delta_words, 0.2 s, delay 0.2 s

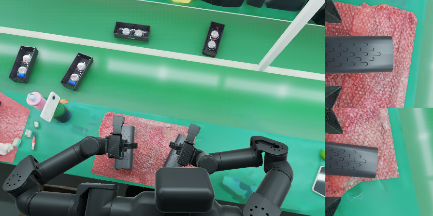R 133 1211 221, 7 96 26, 93 3 -37, 108. L -179 1189 237, 1 98 21, 100 0 -4, 108. Camera 1315, 1 94 34, 100 -1 0

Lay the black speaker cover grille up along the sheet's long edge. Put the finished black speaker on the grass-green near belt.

R left 17 down 16 near 15 tipnear 4 cw 2 L left 1 tipaway 0
